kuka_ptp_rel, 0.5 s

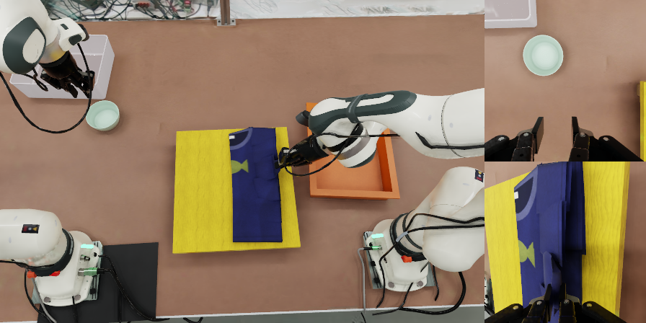R joints 60 -11 -8 -160 93 156 -37, 233 -153 134, -4 63 -78, 3 -78 -63, 12. L joints -2 -25 -13 -139 -5 114 -7, 400 418 312, 0 1 -100, -9 -100 -1, 36. Camera -159 -10 1099, 39 -2 -92, -4 -100 1

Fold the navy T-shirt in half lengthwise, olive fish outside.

R: PTP_REL {A1 -0.58, A2 1.76, A3 -3.23, A4 -0.83, A5 7.89, A6 -5.11, A7 -11.15}
R: GRIP(0.5)
L: GRIP(36.4)
